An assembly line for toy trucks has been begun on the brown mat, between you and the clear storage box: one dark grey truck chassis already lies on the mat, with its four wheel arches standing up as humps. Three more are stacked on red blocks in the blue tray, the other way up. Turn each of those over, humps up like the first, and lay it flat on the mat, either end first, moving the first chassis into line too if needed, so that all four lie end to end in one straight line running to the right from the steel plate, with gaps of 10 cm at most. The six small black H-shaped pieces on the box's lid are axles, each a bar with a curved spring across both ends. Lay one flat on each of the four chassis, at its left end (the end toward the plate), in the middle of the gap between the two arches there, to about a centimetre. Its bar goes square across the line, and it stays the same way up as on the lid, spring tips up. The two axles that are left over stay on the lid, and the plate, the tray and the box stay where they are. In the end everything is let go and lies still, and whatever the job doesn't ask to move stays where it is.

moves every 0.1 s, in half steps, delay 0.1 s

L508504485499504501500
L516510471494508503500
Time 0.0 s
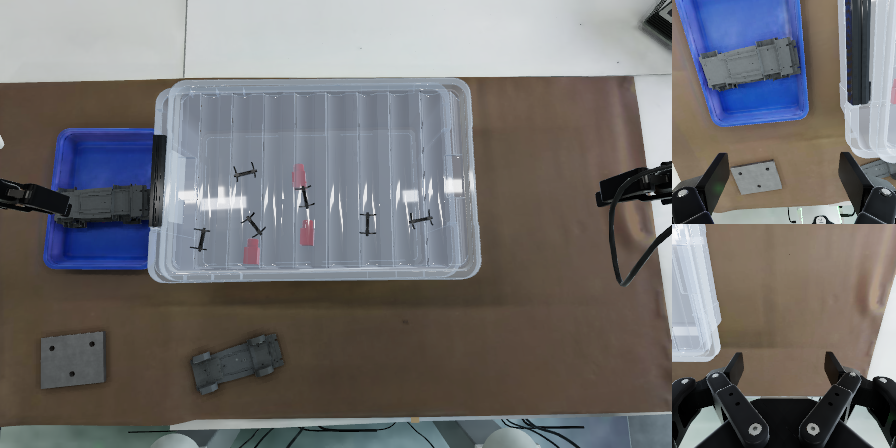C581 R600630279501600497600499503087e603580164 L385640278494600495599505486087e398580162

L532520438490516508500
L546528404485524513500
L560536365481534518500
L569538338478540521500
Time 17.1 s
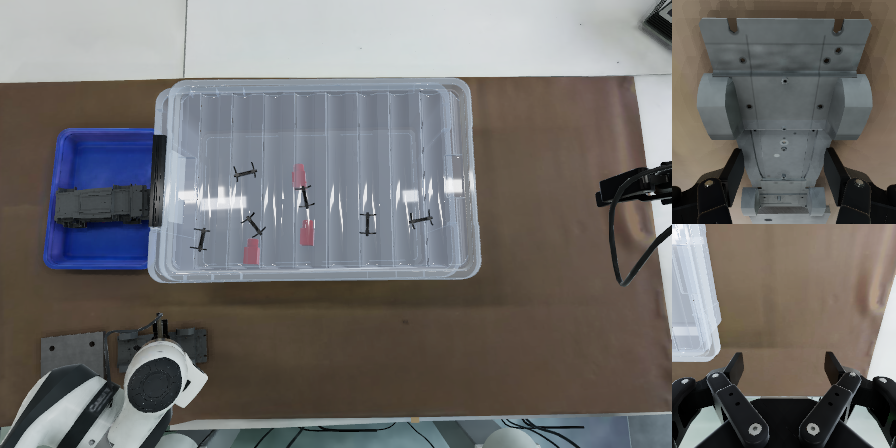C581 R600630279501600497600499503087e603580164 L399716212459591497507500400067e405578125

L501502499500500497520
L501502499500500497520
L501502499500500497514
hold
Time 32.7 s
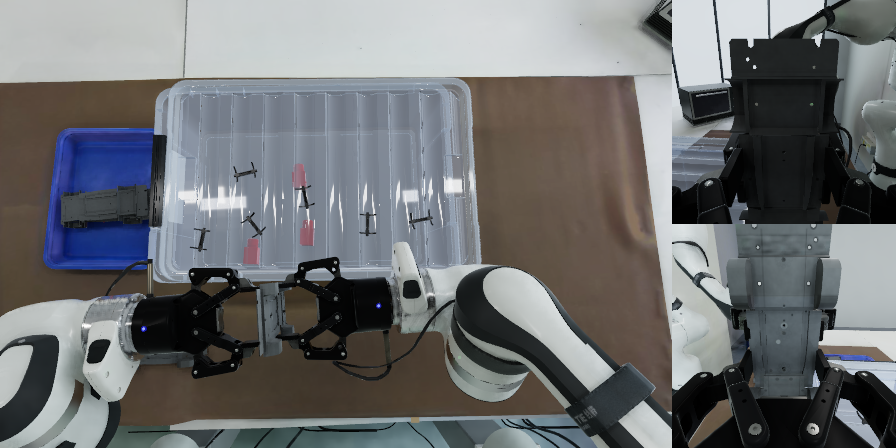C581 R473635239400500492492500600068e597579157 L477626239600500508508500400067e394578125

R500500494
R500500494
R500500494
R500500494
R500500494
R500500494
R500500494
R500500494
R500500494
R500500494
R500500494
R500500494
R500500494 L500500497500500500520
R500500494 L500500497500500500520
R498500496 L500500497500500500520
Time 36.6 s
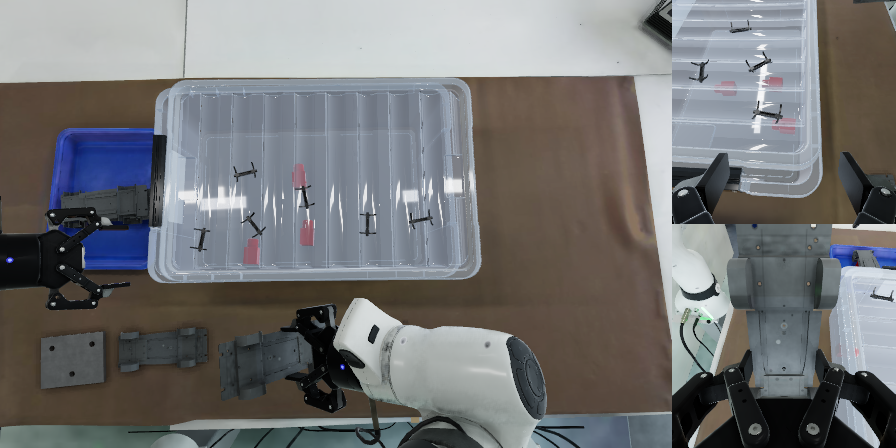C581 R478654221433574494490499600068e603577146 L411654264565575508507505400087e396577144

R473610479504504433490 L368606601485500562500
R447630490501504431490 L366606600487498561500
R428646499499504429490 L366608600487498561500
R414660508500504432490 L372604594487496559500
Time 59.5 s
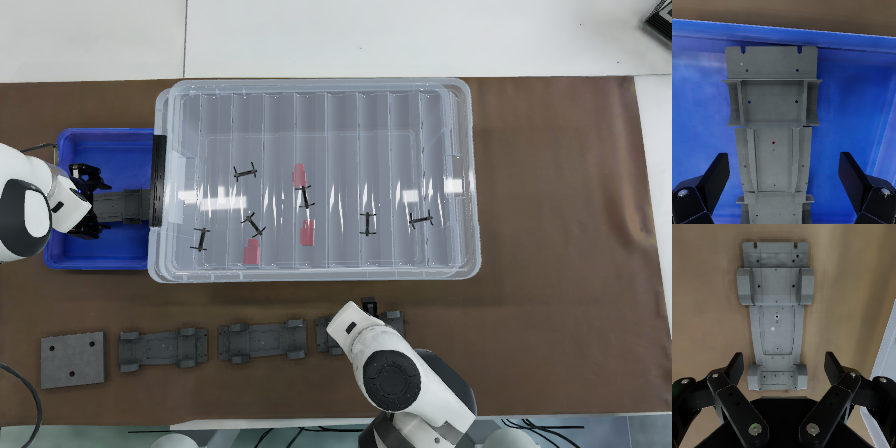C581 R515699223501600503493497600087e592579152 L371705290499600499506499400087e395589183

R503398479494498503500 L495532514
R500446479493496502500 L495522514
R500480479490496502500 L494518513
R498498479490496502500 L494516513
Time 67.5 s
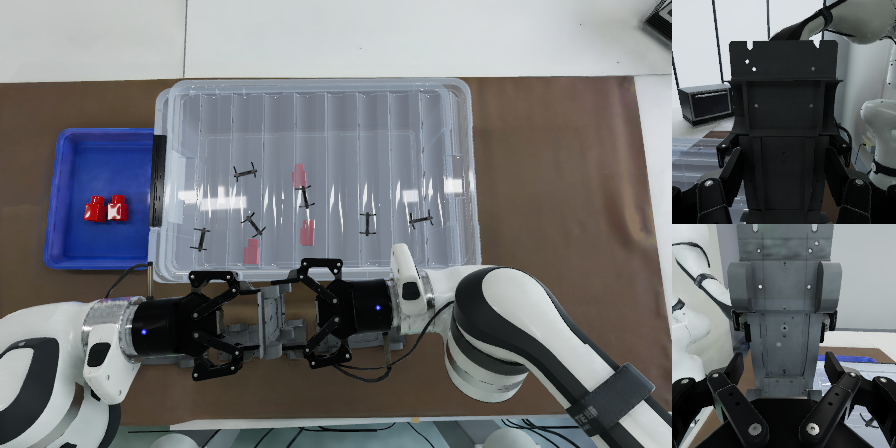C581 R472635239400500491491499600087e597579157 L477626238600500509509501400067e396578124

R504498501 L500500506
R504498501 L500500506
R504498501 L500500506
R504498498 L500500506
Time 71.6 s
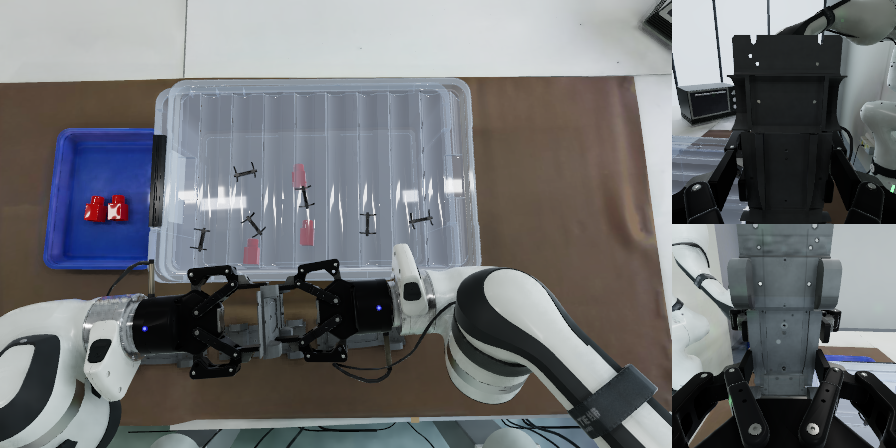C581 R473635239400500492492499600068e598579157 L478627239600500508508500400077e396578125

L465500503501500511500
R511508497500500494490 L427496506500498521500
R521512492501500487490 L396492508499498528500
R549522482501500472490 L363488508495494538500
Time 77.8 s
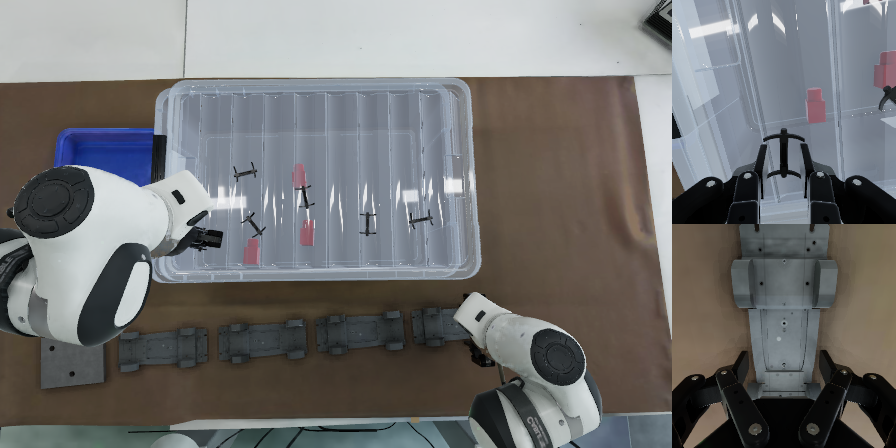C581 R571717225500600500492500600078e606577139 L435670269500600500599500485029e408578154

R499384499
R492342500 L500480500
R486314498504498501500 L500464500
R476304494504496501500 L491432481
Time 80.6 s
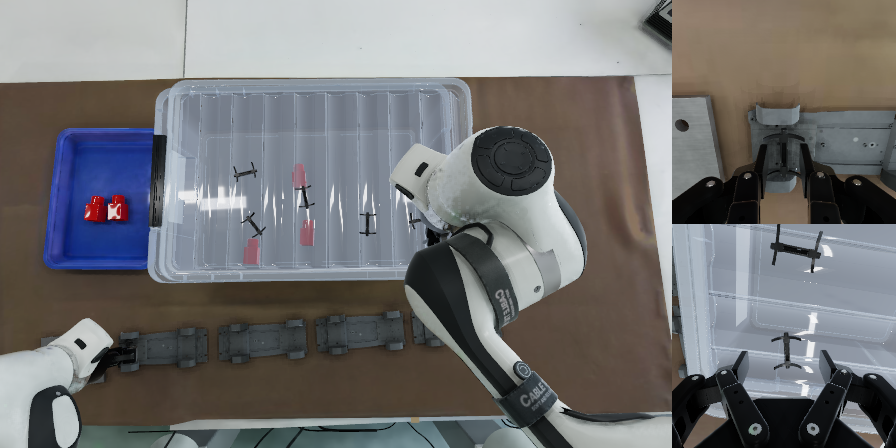C581 R538669277501600500484500599078e590584172 L382711211501600496600499508029e415581118

R496504502500494503500 L490516491
R496504502 L490514491
R494502500 L490512491
R496502499 L490512491
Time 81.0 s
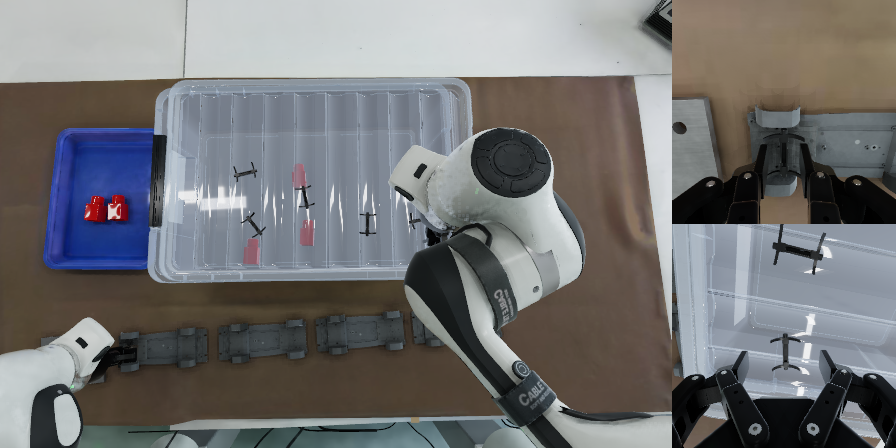C581 R538670278501600500481500598078e590584172 L382711211501600496600499508029e415581119

R496500499 L490512491
R496500499 L490512491
R496500499 L494508495
L499504499
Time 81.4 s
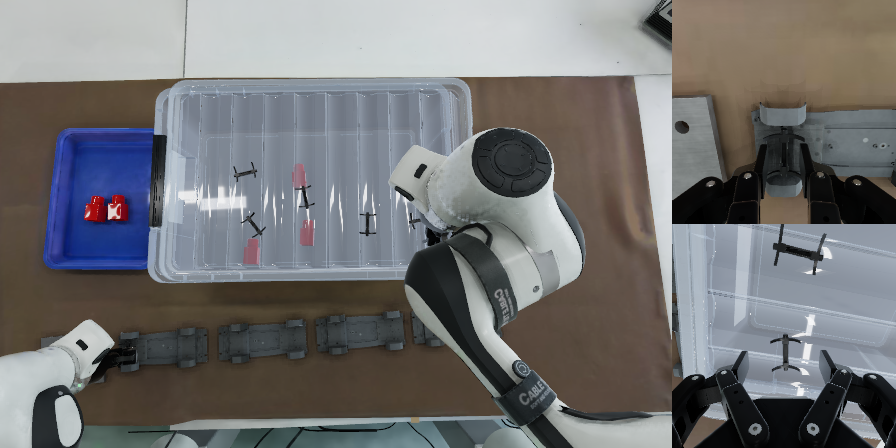C581 R537670278500600500481500598078e590584172 L381713210500600496600501506029e415581120

hold
L503500503
L506500503
L503500503
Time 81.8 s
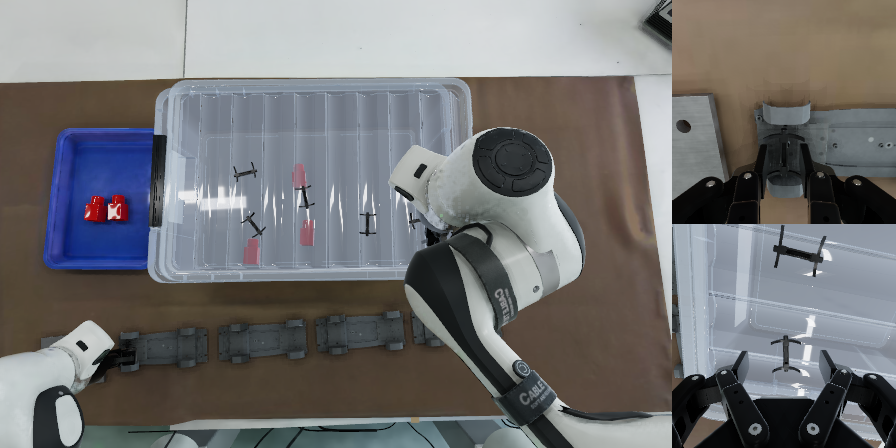C581 R537670277500600500481500598078e590584172 L381713210500600496600500506029e416581120

hold
hold
hold
R500500500500500500460
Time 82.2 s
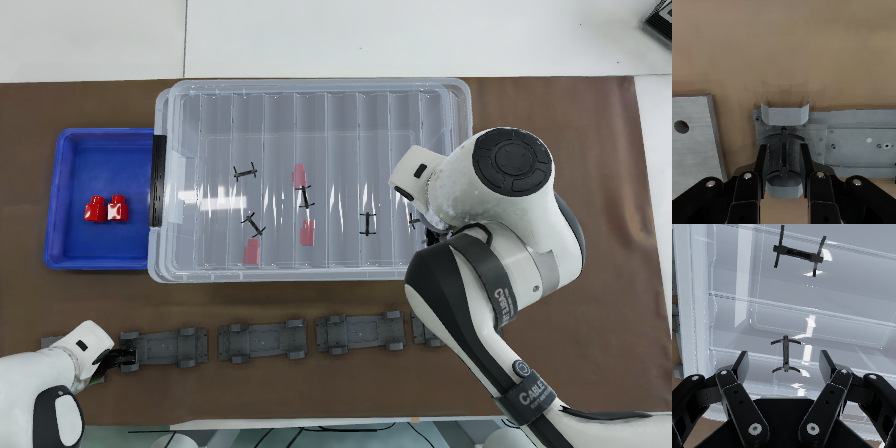C581 R537670277500600500481500598078e590584172 L381713210500600496600500506029e416581120

R500500500500500500460
R500500500500500500460
R500500500500500500460
R500500500500500500460
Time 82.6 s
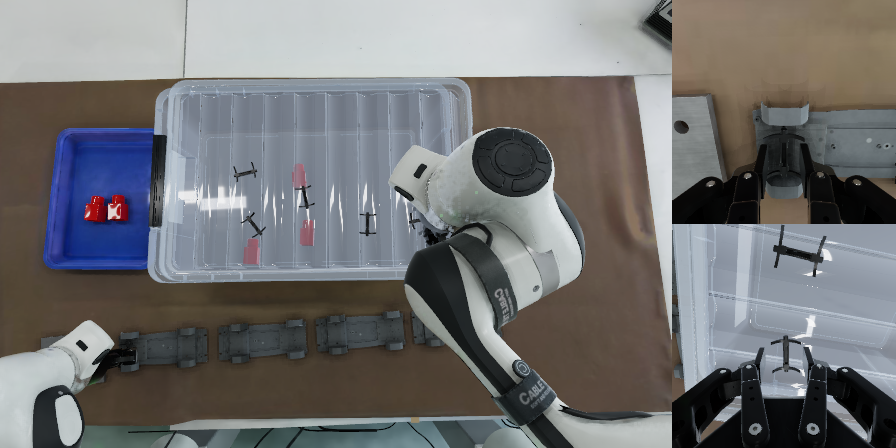C581 R537670277500600500481500598035e590584172 L381713210500600496600500506029e416581120

R500500500500500500465
R500500500500500500471
R500500500500500500471
R500500500500500500471
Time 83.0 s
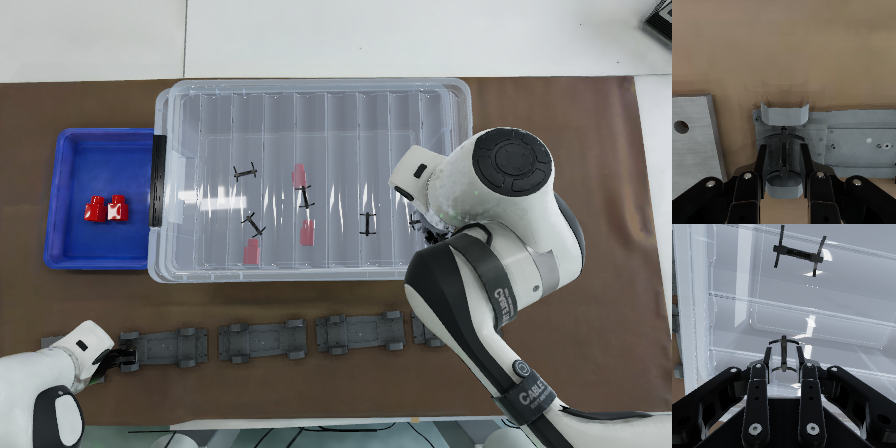C581 R537670277500600500481500598029e590584172 L381713210500600496600500506029e416581120

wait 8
R500482500 L501500501499500499540
R500462500 L501500499499500499540
R502426489500510500490 L501482499499500499540
R507396474499520499490 L501464499500500500532
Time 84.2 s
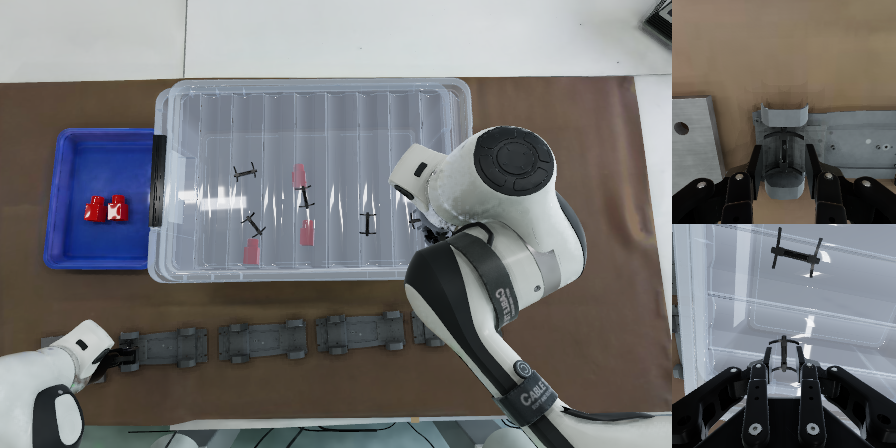C581 R536667278499600501482499598029e590583171 L381713211500600496600500506050e416581120

R514410445499542499490 L506424497500498500520
R519436423499560499490 L508388494500498500507
R522468404499572499490 L521348492501492501500
R527490392497576497490 L535322488503488506500
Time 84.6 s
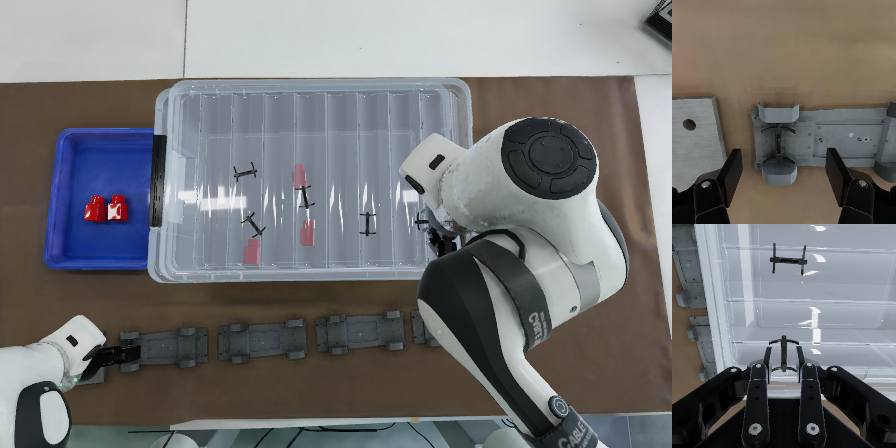C581 R537656273499600501506499600029e593581165 L383702213504600494600496507069e418583115

R530502387497578497490 L559318486506480508500
R533502387499578499490 L580324486505474510500
R531502388500578500490 L605342495505470510500
R529500391503578500490 L619358505503466508500
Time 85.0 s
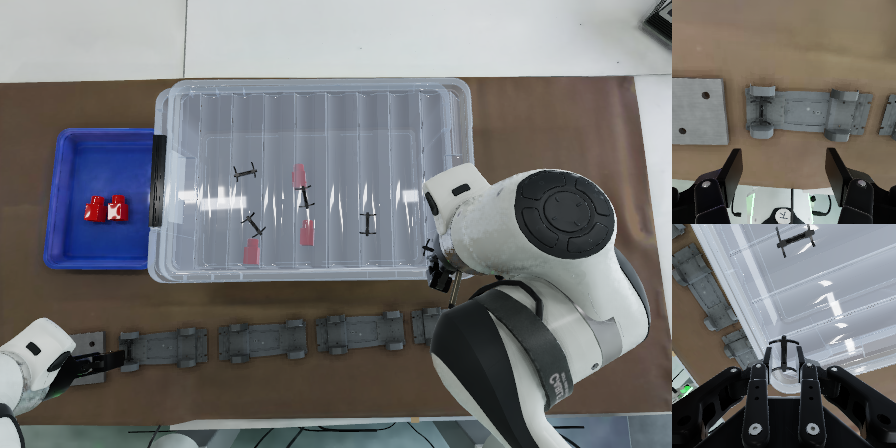C581 R540657259500600499543501590029e597579155 L392676214504600496599497516069e423589104

R529500394503578500490 L626384531502464507500
R527500395504580498490 L627402553500464506500
R529502397504580498490 L626430579499466504500
R532502399504580498490 L624452599496468504500
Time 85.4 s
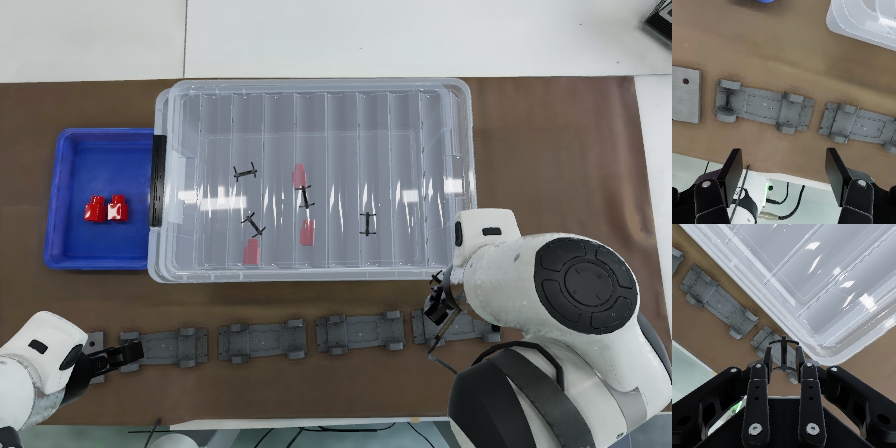C581 R542657245500600498575501567029e602577144 L412659222501600501595498531069e425590104

R533510401504580498490 L620472617493468502500
R536516403504580498490 L615484632494470500500
R541552407504578498490 L613488643496470499500
R544586410507574498490 L612488645496470499500
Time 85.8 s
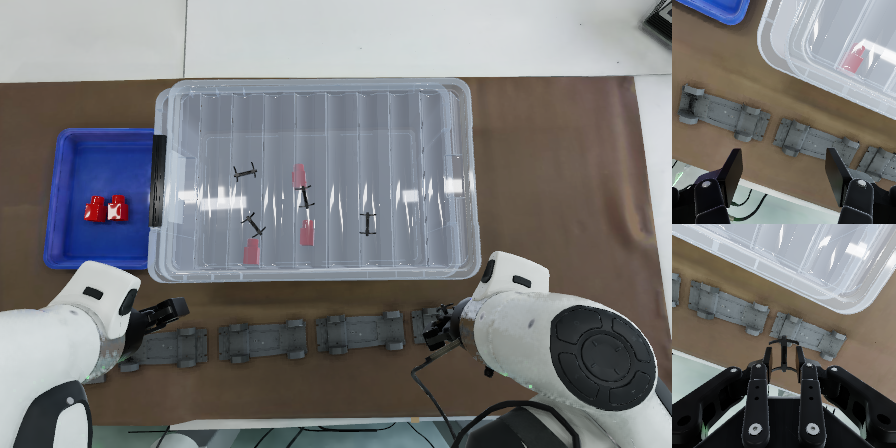C581 R545659232500600497594501533029e606578133 L431656240501600502590499543069e424584119

R545632433507556498490 L613486643494470500500
R546662452506538497490 L609482642496472504500
R542672471506522497490 L603488637497474503500
R539668484503514497490 L600496631499474501500
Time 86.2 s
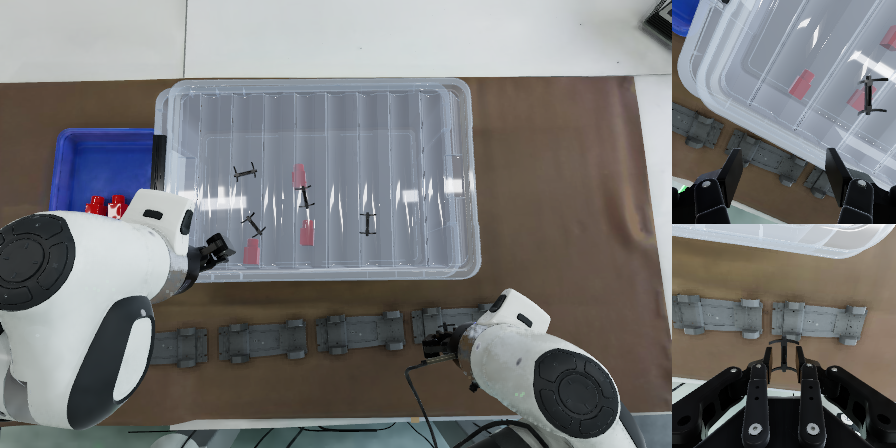C581 R549681225499600499599501513029e607579127 L448654260500600501584499554069e417580143

R526650492503510497490 L579526607499478501500
R518634498501508496490 L562554583499482499500
R510610501500506497490 L541572550499488499500
R506594503500506497490 L527576524499492501500
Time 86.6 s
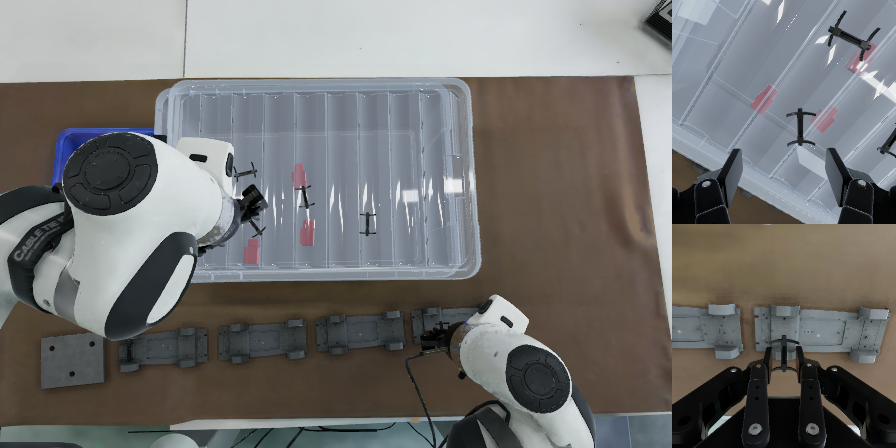C581 R553702223499600500599501510029e604578133 L457660274503600500580498561069e406581164

R503570503500506497490 L516558506502494507500
R503552503 L507540498503496511500
R501532501 L501524493505496513500
R503520500 L498516493506496514500
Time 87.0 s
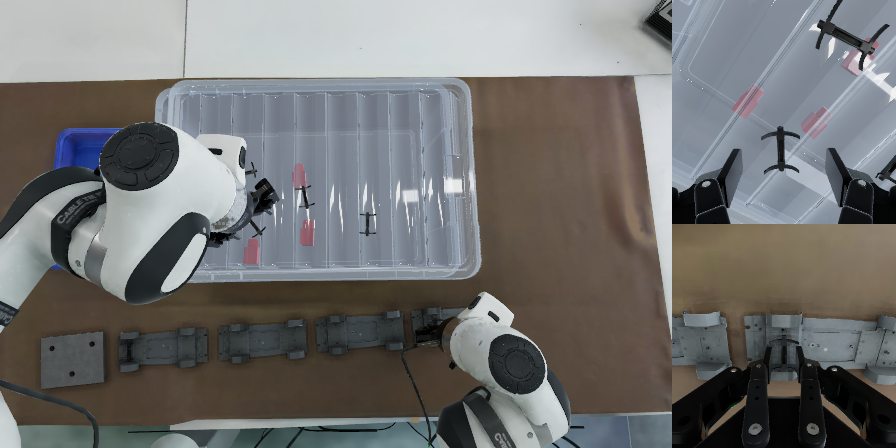C581 R552712224499600499600501510029e601577140 L460668276506600497579497561069e401583172

R503510500 L495510493506496514500
R506504500 L494508495508496512500
R506502500 L494508495508496512500
R506502500 L493506493506496514500
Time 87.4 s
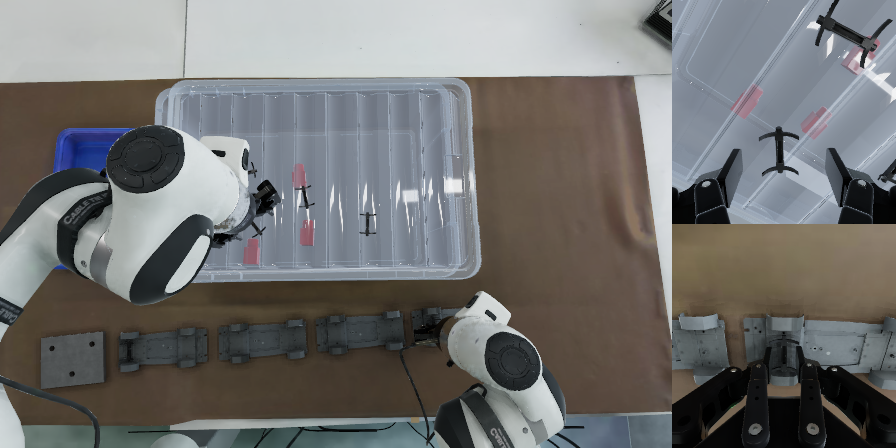C581 R552713224499600498600501510029e600577142 L460669276506600498579497561069e401583172

R506502500 L493506493506496514500
R506502500 L494504492506496511500
R506502500 L494500495505498507500
R506502500 L490498496503498506500
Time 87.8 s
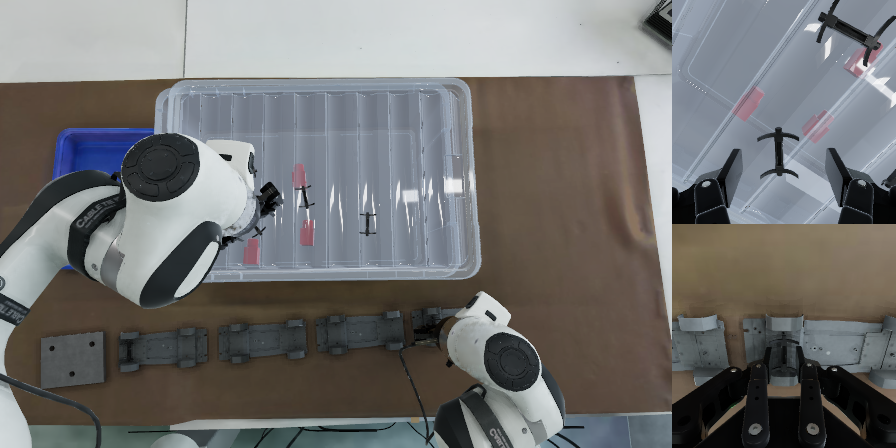C581 R552713223499600499600501508029e600577142 L461670275502600499579499562069e402583172

R504500501 L489494498
R504498501 L491494498
R504498501 L497496497
hold
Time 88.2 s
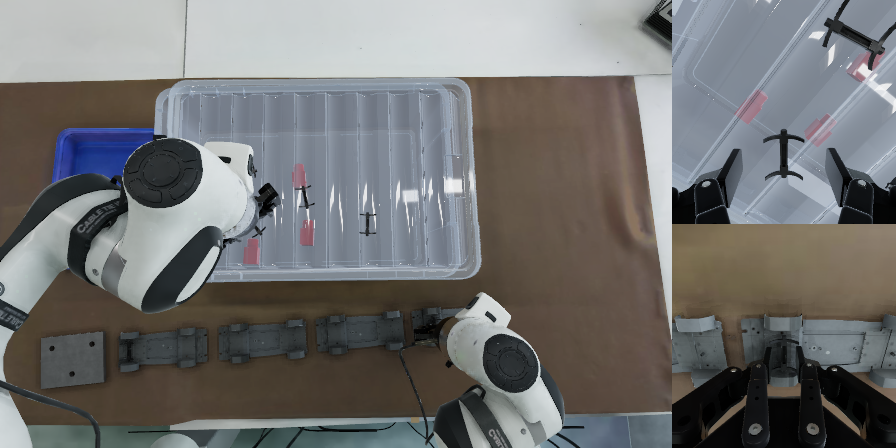C581 R553713223500600499600500507029e600577141 L459669275500600501578500562069e403583171

hold
hold
hold
hold
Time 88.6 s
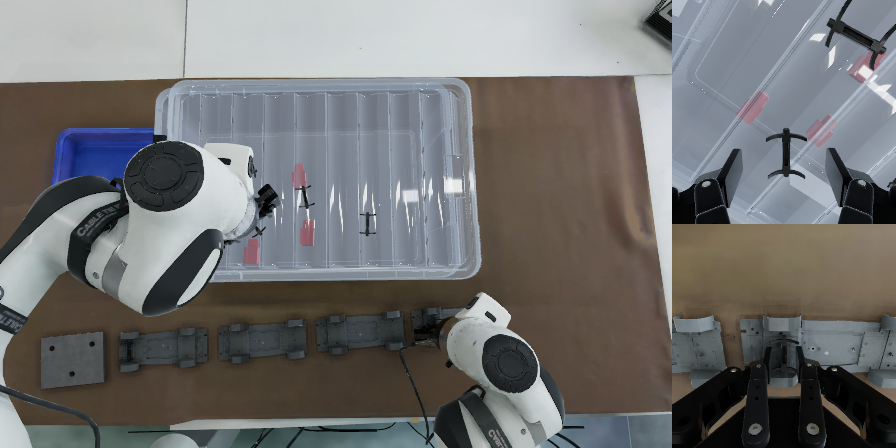C581 R553713224500600499600500508029e600577141 L459669275500600501578500562069e403583170

hold
R500498500500500500540 L503500500499500499460
R500498500500500500540 L503500500499500499460
R500498500500500500540 L503500500499500499460
R500498500500500500532 L503500500499500499460
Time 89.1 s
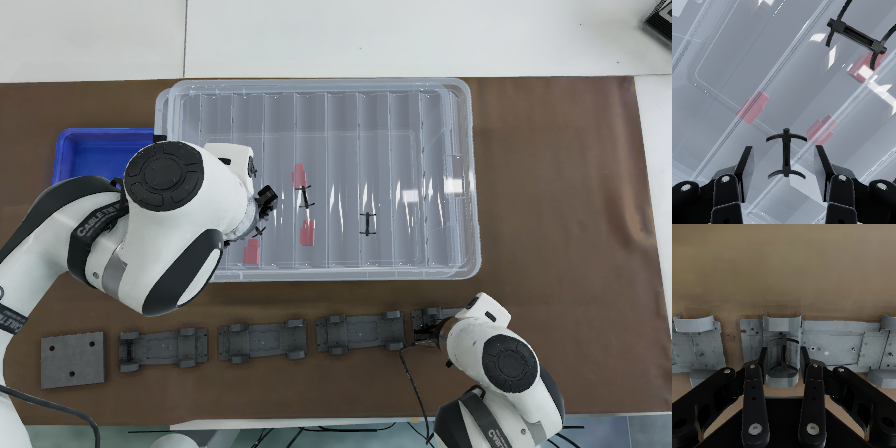C581 R553713224500600499600500508051e600577141 L459669275500600501578500562037e403583170

R500498500500500500519 L503500500499500499463
R500498500500500500506 L503500500499500499471
L503500500499500499471
L503500500499500499471
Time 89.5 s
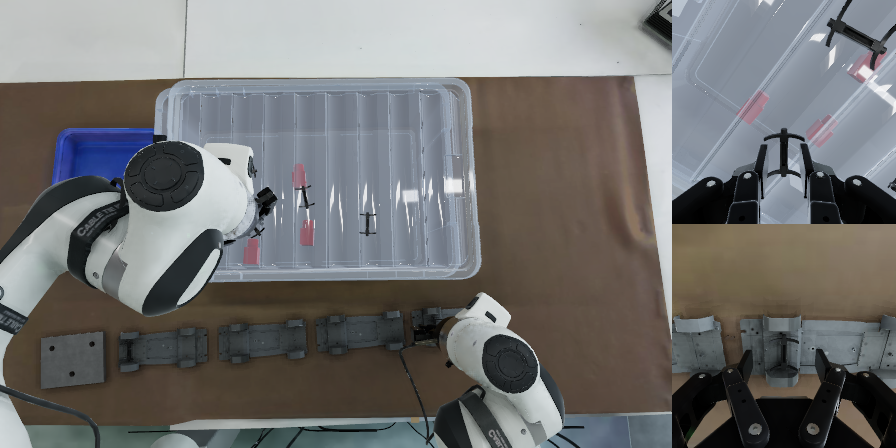C581 R553713224500600500600500508070e600577140 L459670275500600501578500562029e403583170

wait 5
R501482499
R501466499
R500426497
R497390497
R486352498 L503484500
R476328497500500503500 L503466500
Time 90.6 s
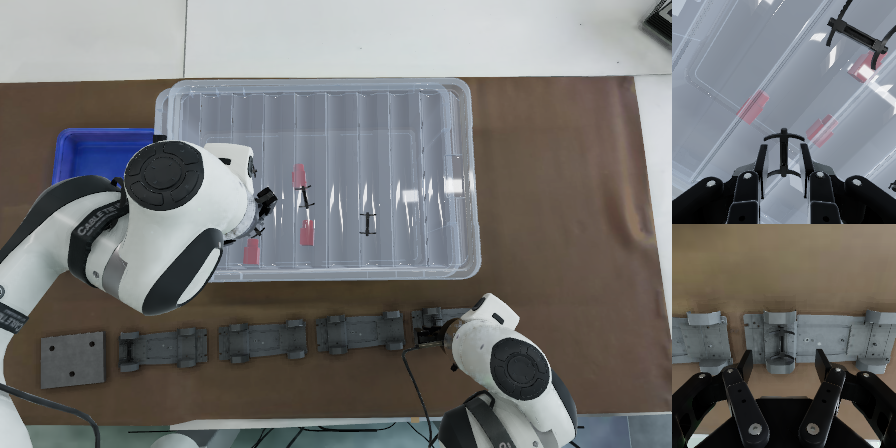C581 R553701224502600500600498507070e603578133 L459670275500600500578500562029e403583170

R460318493500502503500 L501434487500504500490
R449318491499504504500 L497410473500508500490
R428334511497506503500 L488420424501524501490
R412350534494506503500 L474436377504538504490
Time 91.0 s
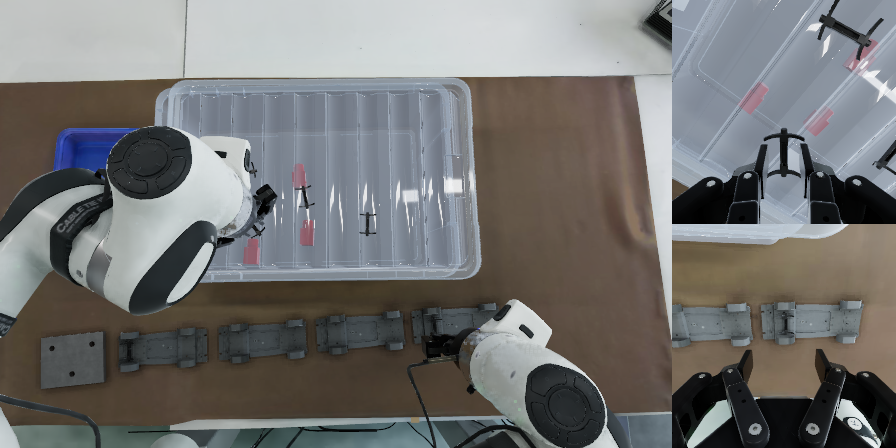C581 R550673224502600503600498505070e607580123 L462661272504600496580499560029e406582165

R396386576493504502500 L454466342509546508490
R386420610490504502500 L433490323515548516490
R382460645489504501500 L423510317518546516490
R384488667487504499500 L424516315518546513490
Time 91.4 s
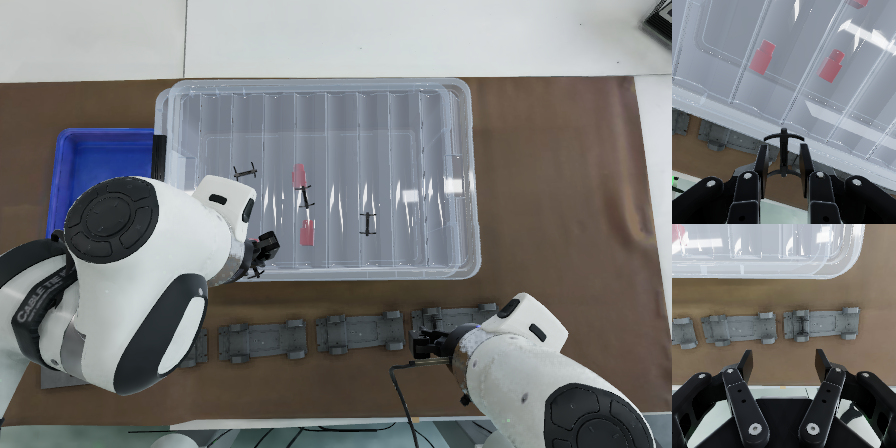C581 R537654234500600506600500501070e603579131 L461656250505600493593498537028e416580142

R385504677486504498500 L426538322516544509490
R385506677486504501500 L427558331515544508490
R389512667486502501500 L425596359512536505490
R394516655489502501500 L425626386511530502490
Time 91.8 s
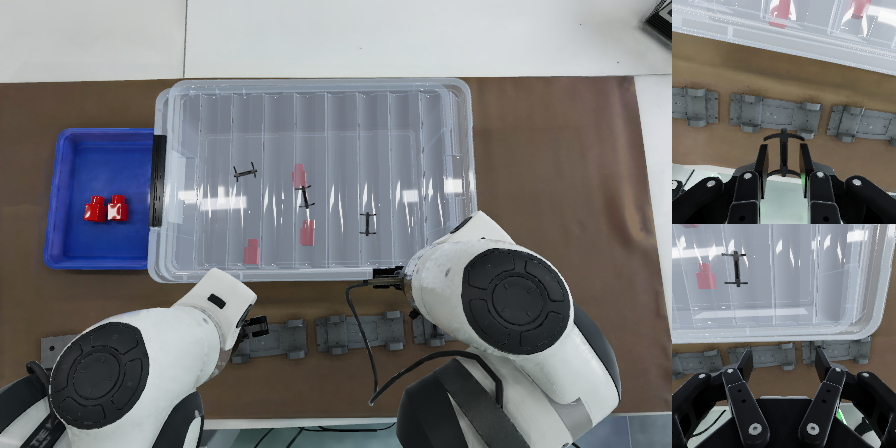C581 R524653258501600504600499498070e593580156 L456661224501600495599500515028e420584115

R413544623490502502500 L426652433513518501490
R427570593490500502500 L426668465513510501490
R447586555492500500500 L434664486511504502490
R460588529493498499500 L442656496511502502490
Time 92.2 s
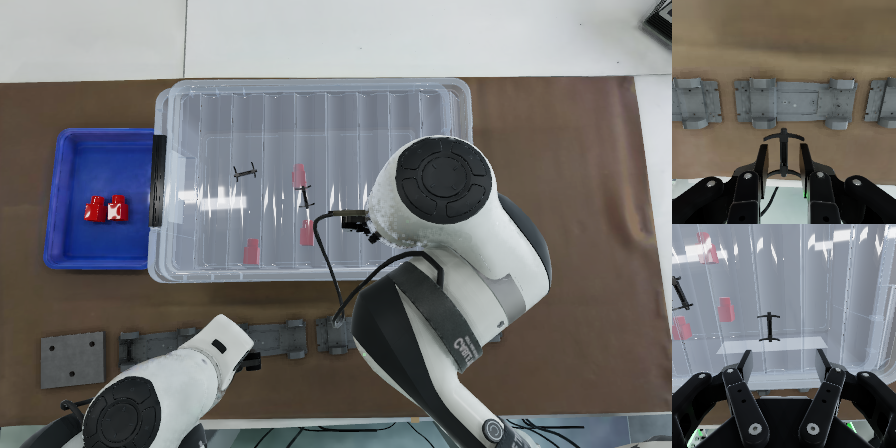C581 R516659274501600501600499496070e586586175 L449684215501600496600499508028e419587105

R468572514 L456638501509502502490
R472556507 L465624503507504501490
R478542504 L473604506
R480536504 L478592507
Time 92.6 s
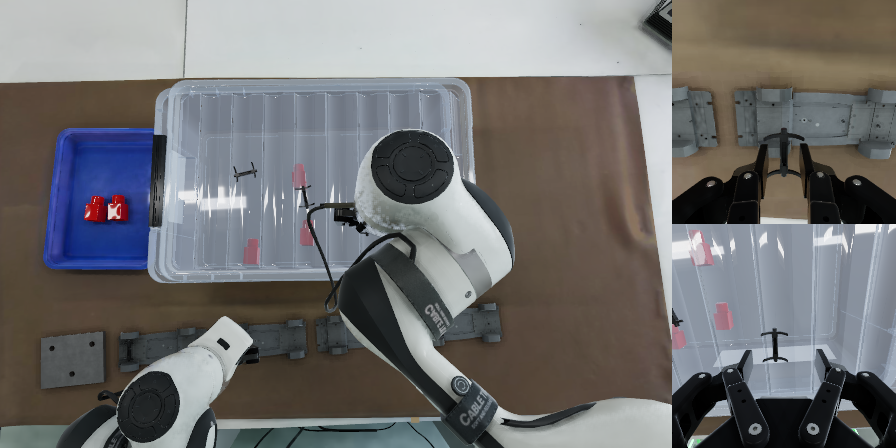C581 R514666276502600500600498496070e585588179 L445702214500600499600500508029e419585109

R482532502 L481570507
R482530502 L479556508
R482528502 L478540510
R482528502 L475528510
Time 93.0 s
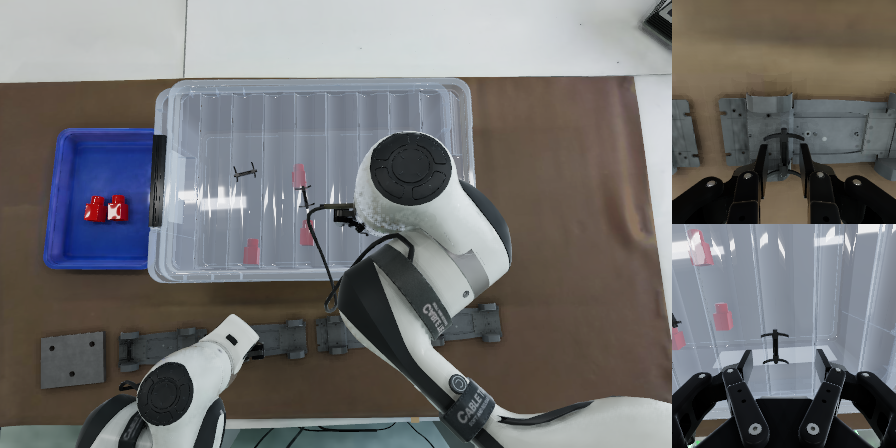C581 R514666276502600500600498496070e584588179 L446710214501600497600499507029e419583116

R482528502 L474520511506500503490
R485526502 L472514510506500503490
R487518502 L471512511507500504490
R492508503 L472510513509500502490
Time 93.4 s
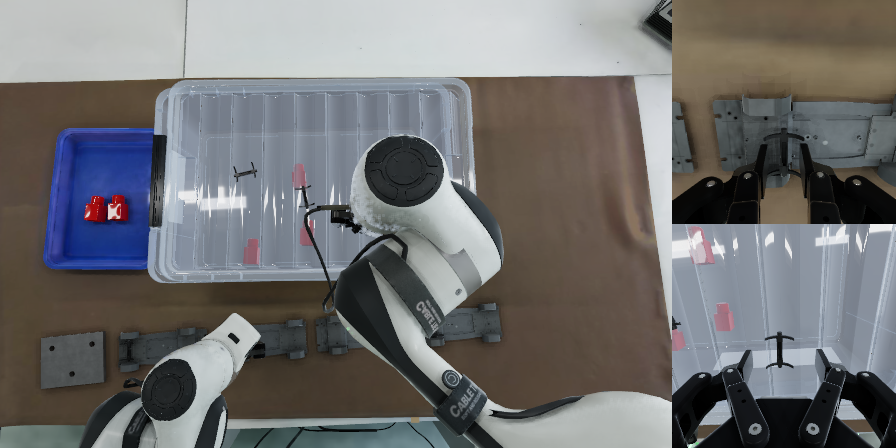C581 R512670276501600500600499497070e584589180 L446711214501600497600499507029e419582118

R496500502 L474510511509500502490
R499494501 L475508507
R499492501 L480506504
R499492501 L487500502
